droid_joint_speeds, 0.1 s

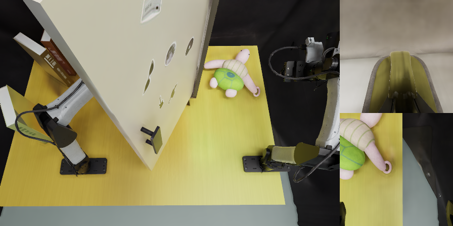R joints -12 77 99 -84 -7 -11, 278 -440 306, 48 2 -88, 1 -100 -2, 98. L joints -45 102 109 -27 -41 -11, 432 130 396, 97 -3 -25, -3 -100 -3, 15. Camera -154 16 1014, 37 0 -93, -1 -100 -1

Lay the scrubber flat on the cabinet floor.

[0.00, 0.00, 0.00, 0.00, 0.00, 0.00, 0.00, 0.00, -0.01, -0.01, 0.01, 0.01, 0.00, 1.00]
